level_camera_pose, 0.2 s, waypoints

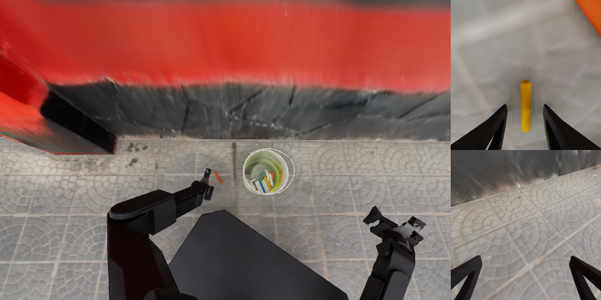R 620 693 -32, 55 53 65, 81 -15 -56, 99. L -93 937 78, -1 100 1, 96 1 -28, 42. Base. Camera 950, 2 95 31, 100 -2 0
R655673242555553565581485444099 L477734270499600501596501472042 B500500500

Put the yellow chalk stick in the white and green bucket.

L478734269500600500596500472000
